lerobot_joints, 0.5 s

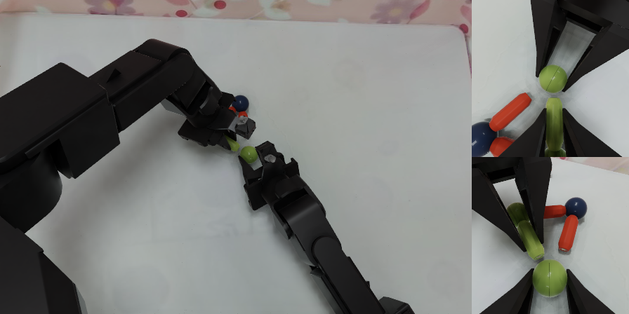R joints 4 1 28 -98 1 -3 37, 383 1 19, 76 36 -55, 43 -90 0, 33. L joints 66 -18 -93 61 11 -68 9, 413 41 30, -33 -46 -82, -81 58 0, 17. Camera 201 100 790, 23 -9 -97, -8 -99 7
{"right_j1.pos": 4.5, "right_j2.pos": 1.0, "right_j3.pos": 27.8, "right_j4.pos": -98.4, "right_j5.pos": 1.2, "right_j6.pos": -3.0, "right_j7.pos": 37.2, "right_grip.pos": 33, "left_j1.pos": 65.9, "left_j2.pos": -18.2, "left_j3.pos": -92.9, "left_j4.pos": 60.7, "left_j5.pos": 11.5, "left_j6.pos": -67.9, "left_j7.pos": 9.2, "left_grip.pos": 17}

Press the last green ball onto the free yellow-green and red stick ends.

{"right_j1.pos": 3.1, "right_j2.pos": 0.9, "right_j3.pos": 29.5, "right_j4.pos": -97.2, "right_j5.pos": 1.0, "right_j6.pos": -4.6, "right_j7.pos": 37.2, "right_grip.pos": 23, "left_j1.pos": 66.0, "left_j2.pos": -18.1, "left_j3.pos": -93.1, "left_j4.pos": 60.7, "left_j5.pos": 11.4, "left_j6.pos": -68.0, "left_j7.pos": 9.4, "left_grip.pos": 3}
